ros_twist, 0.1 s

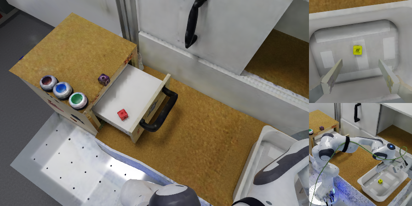R 330 -391 153, 8 12 -99, 98 -16 7, 79. Camera 6 -1 954, 37 23 -90, 52 -86 0

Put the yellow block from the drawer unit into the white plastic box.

twist: {linear: {x: -0.002, y: -0.001, z: -0.004}, angular: {x: -0.02, y: 0.01, z: -0.01}}
gripper: {position: 0.079}
